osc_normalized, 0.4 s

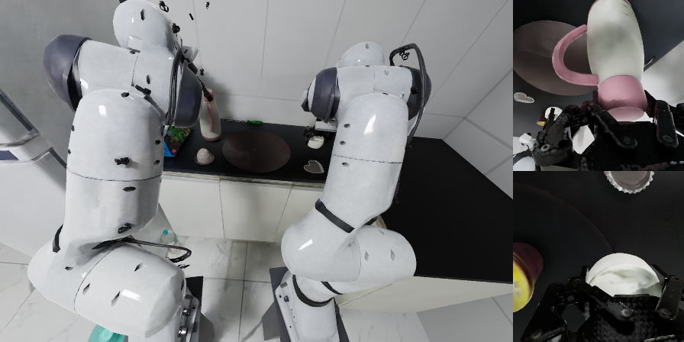R 634 -455 39, 0 1 -100, 18 98 1, 85. L 751 101 247, 19 -51 -84, 94 34 0, 62. Camera -114 8 611, 69 -14 -71, -13 -99 7

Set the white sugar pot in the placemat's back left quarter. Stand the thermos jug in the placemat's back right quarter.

[0.053, 0.225, 0.004, 0.000, 0.000, 0.000, -0.01, -0.002, 0.001, 0.001, 0.000, 0.000, 0.000, 0.52]
